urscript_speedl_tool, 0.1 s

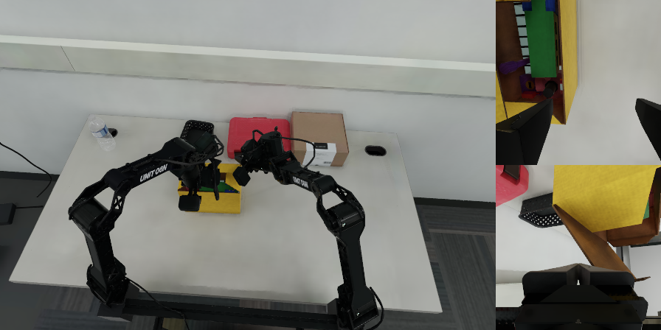R -17 873 600, -74 50 46, -53 0 -85, 0. L -151 864 469, 0 99 10, -4 10 -99, 67. Camera 1136, 2 84 55, 100 -2 0

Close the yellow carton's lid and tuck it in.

speedl(in_tool([0.087, 0.085, -0.009, 0.00, 0.00, 0.00]), a=5) # right
rq_move(255) # right
speedl(in_tool([0.000, 0.000, 0.000, 0.00, 0.00, 0.00]), a=5) # left
rq_move(40) # left
